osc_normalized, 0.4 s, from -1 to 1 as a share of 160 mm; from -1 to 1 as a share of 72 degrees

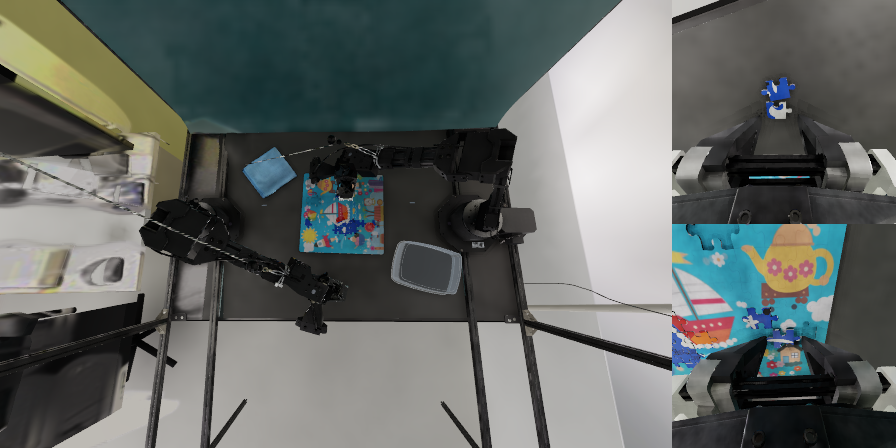R 143 -32 20, -1 0 -100, 100 -3 -1, 41. L -210 47 26, 1 0 -100, 25 97 1, 44. Camera -156 -10 807, 20 2 -98, 0 -100 -2

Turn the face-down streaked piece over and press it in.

[0.022, -0.009, -0.005, 0.002, -0.001, 0.002, -0.77, 0.000, 0.000, 0.000, 0.000, 0.000, 0.000, -0.41]
